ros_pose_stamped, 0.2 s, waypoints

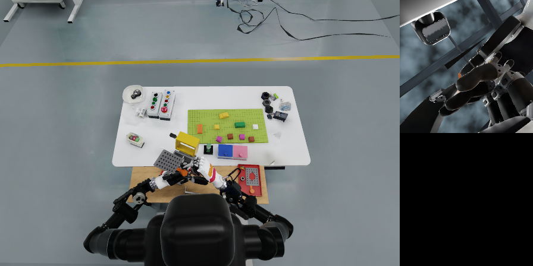R 253 43 359, -33 92 21, 54 0 84, 35, tips -71 109 181, -80 173 201, -69 120 145, -87 120 134, -108 124 126. L 264 50 351, -9 -39 91, 57 -78 -28, 24, tips -1 143 170, 5 192 183, 17 143 132, 32 153 122, 53 161 116. Camera 17 -17 1193, 45 -1 -89, -1 -100 0
right_pose: {position: {x: 0.2528, y: 0.0428, z: 0.3589}, orientation: {x: -0.058, y: -0.624, z: -0.705, w: 0.331}}
right_gripper: {position: 0.0349}
right_thumb: {thumb_x: -0.0714, thumb_y: 0.1095, thumb_z: 0.1810}
right_index: {index_x: -0.0801, index_y: 0.1728, index_z: 0.2007}
right_middle: {middle_x: -0.0691, middle_y: 0.1199, middle_z: 0.1446}
right_ring: {ring_x: -0.0872, ring_y: 0.1196, ring_z: 0.1343}
right_little: {little_x: -0.1079, little_y: 0.1240, little_z: 0.1264}
left_pose: {position: {x: 0.2635, y: 0.0499, z: 0.3511}, orientation: {x: 0.102, y: 0.180, z: -0.937, w: 0.283}}
left_gripper: {position: 0.0238}
left_thumb: {thumb_x: -0.0009, thumb_y: 0.1428, thumb_z: 0.1699}
left_index: {index_x: 0.0048, index_y: 0.1917, index_z: 0.1831}
left_middle: {middle_x: 0.0166, middle_y: 0.1435, middle_z: 0.1317}
left_ring: {ring_x: 0.0323, ring_y: 0.1527, ring_z: 0.1223}
left_little: {little_x: 0.0531, little_y: 0.1611, little_z: 0.1159}

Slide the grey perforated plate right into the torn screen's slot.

right_pose: {position: {x: 0.2528, y: 0.0428, z: 0.3589}, orientation: {x: -0.059, y: -0.625, z: -0.704, w: 0.331}}
right_gripper: {position: 0.0368}
right_thumb: {thumb_x: -0.0710, thumb_y: 0.1107, thumb_z: 0.1810}
right_index: {index_x: -0.0801, index_y: 0.1716, index_z: 0.2006}
left_pose: {position: {x: 0.2633, y: 0.0495, z: 0.3502}, orientation: {x: 0.101, y: 0.178, z: -0.937, w: 0.282}}
left_gripper: {position: 0.0052}
left_thumb: {thumb_x: -0.0009, thumb_y: 0.1425, thumb_z: 0.1700}
left_index: {index_x: 0.0047, index_y: 0.1920, index_z: 0.1831}
left_ring: {ring_x: 0.0323, ring_y: 0.1527, ring_z: 0.1222}
